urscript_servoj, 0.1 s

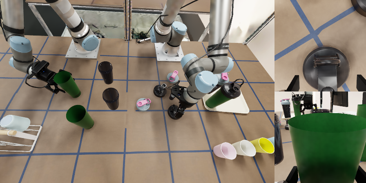R joints 40 -74 130 -85 -34 -156, 437 -340 102, 33 91 -26, 94 -34 0, 88. L joints -83 -111 -109 -49 91 127, 567 312 57, 0 0 -100, -87 50 0, 88. Camera 819 15 709, -50 7 -86, 2 100 6
servoj([0.7032, -1.2898, 2.2642, -1.4783, -0.5870, -2.7203]) # right
rq_move(0) # right
servoj([-1.4466, -1.9414, -1.9016, -0.8620, 1.5914, 2.2190]) # left
rq_move(0) # left

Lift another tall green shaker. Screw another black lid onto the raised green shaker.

rq_move(12) # right
servoj([-1.4466, -1.9419, -1.9012, -0.8632, 1.5914, 2.2190]) # left
rq_move(13) # left
